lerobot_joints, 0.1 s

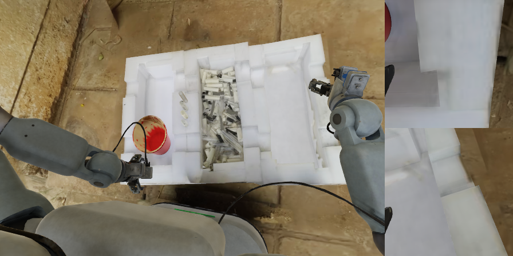R joints -59 33 18 99 75 -40 24, 559 -431 306, 68 -5 -73, -8 -100 -1, 101. L joints 140 44 -48 -138 -77 41 -26, 153 222 229, -1 2 -100, -99 -16 0, 100. Camera 163 -175 1110, 22 24 -95, 14 -97 -21
{"right_j1.pos": -59.4, "right_j2.pos": 33.4, "right_j3.pos": 18.1, "right_j4.pos": 98.6, "right_j5.pos": 75.0, "right_j6.pos": -40.5, "right_j7.pos": 24.4, "right_grip.pos": 100, "left_j1.pos": 140.1, "left_j2.pos": 44.3, "left_j3.pos": -48.0, "left_j4.pos": -137.7, "left_j5.pos": -76.9, "left_j6.pos": 41.0, "left_j7.pos": -26.4, "left_grip.pos": 99}

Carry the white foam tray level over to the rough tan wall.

{"right_j1.pos": -33.1, "right_j2.pos": 33.6, "right_j3.pos": -7.4, "right_j4.pos": 84.8, "right_j5.pos": 84.2, "right_j6.pos": -41.6, "right_j7.pos": 27.9, "right_grip.pos": 100, "left_j1.pos": 142.3, "left_j2.pos": 45.4, "left_j3.pos": -47.9, "left_j4.pos": -135.9, "left_j5.pos": -76.6, "left_j6.pos": 39.8, "left_j7.pos": -27.1, "left_grip.pos": 100}
